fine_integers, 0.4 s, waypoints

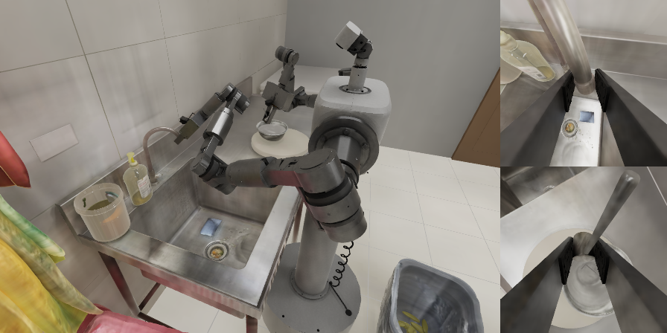R 381 -339 522, 29 25 -92, 83 -54 12, 24. L 642 45 548, 69 12 -71, 17 -99 -1, 24. Camera 9 804 1052, 31 -76 -56, -93 -38 0
38143,-33901,52220,-26285,-14595,-5890,2365,64220,4452,54785,-28290,-2286,-11646,2444

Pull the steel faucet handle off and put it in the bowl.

36679,-44035,40637,-28433,-13316,-146,0,64215,4458,54785,-28302,-2252,-11617,0
